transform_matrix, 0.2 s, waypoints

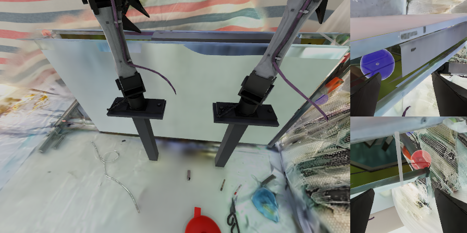R 225 -466 733, 0 -35 -94, -2 -94 35, 80. L 241 209 708, 42 -71 -57, -1 -63 77, 69. Camera -399 -2 892, 64 10 -76, 11 -99 -4
right matrix: 1.000 -0.024 0.001 0.225 -0.022 -0.937 -0.349 -0.466 0.009 0.348 -0.937 0.733; gripper: 0.080
left matrix: 0.909 -0.014 0.417 0.241 0.314 -0.634 -0.706 0.209 0.274 0.773 -0.572 0.708; gripper: 0.069

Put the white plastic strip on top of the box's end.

right matrix: 0.998 -0.051 0.046 0.240 -0.032 -0.941 -0.337 -0.459 0.061 0.334 -0.940 0.741; gripper: 0.087
left matrix: 0.902 -0.032 0.430 0.245 0.309 -0.648 -0.696 0.211 0.301 0.761 -0.575 0.716; gripper: 0.087
